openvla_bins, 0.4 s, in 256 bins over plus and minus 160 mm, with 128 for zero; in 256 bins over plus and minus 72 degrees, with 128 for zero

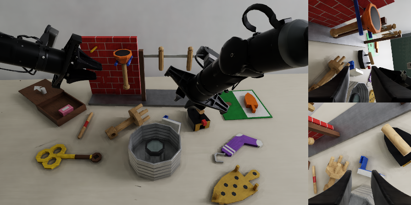R 76 -7 538, -31 30 90, 82 56 10, 26. L -154 -82 534, 78 14 60, 56 -57 -60, 30. Camera 452, -2 -78 -62

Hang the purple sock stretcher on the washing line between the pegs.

193 175 108 88 162 135 66 128 128 128 128 128 128 78
